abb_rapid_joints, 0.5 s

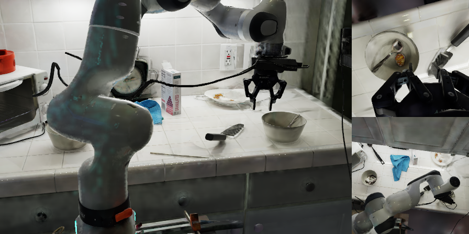R joints -43 22 -19 -99 8 117 -47, 322 -550 105, -2 4 -100, 30 95 4, 50. Camera -853 45 572, 90 -23 -36, -25 -97 -1
MoveAbsJ [-42.7,21.7,-19.4,-99.1,8.2,116.8,-46.7], vmax, fine, tool0;
g_MoveTo 49.9;

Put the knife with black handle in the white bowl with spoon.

MoveAbsJ [-35.9,14.3,-21.1,-109.3,3.2,112.4,-24.6], vmax, fine, tool0;
g_MoveTo 49.8;
